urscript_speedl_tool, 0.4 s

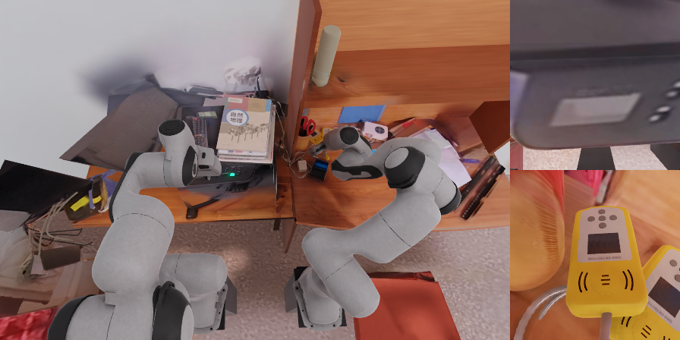R 306 1081 755, -11 87 48, 86 -17 49, 74. L -231 847 454, 0 100 0, 100 0 1, 78. Camera 1153, -2 87 49, 100 2 0

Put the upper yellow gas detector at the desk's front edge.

speedl(in_tool([0.052, 0.009, 0.083, -0.03, 0.02, 0.01]), a=5) # right
rq_move(13) # right
speedl(in_tool([0.000, 0.000, 0.000, 0.00, 0.00, 0.00]), a=5) # left
rq_move(1) # left
